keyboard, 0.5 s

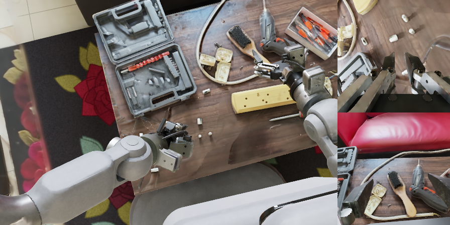R 268 1079 334, -28 59 76, 94 0 35, 88. L 50 1211 125, 46 83 32, -22 45 -86, 18. Camera 1274, 0 99 14, 100 0 0

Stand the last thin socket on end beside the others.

L> a17 w7 i4 e13 j15 x1
